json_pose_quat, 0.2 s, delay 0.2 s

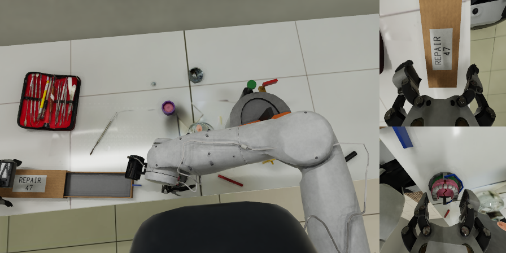R 297 50 39, 1 0 -100, 96 -27 1, 81. L 310 527 58, -5 -46 -88, -99 12 0, 113. Camera 188 6 993, 26 -3 -97, -10 -100 0
{"right": {"position": [0.297, 0.050, 0.039], "rotation": [0.002, 0.798, 0.602, 0.002], "gripper": 0.081}, "left": {"position": [0.310, 0.527, 0.058], "rotation": [0.178, 0.645, -0.725, 0.161], "gripper": 0.113}}

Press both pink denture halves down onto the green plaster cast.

{"right": {"position": [0.296, 0.049, 0.030], "rotation": [0.000, 0.796, 0.606, -0.001], "gripper": 0.076}, "left": {"position": [0.310, 0.527, 0.057], "rotation": [0.177, 0.645, -0.725, 0.162], "gripper": 0.114}}
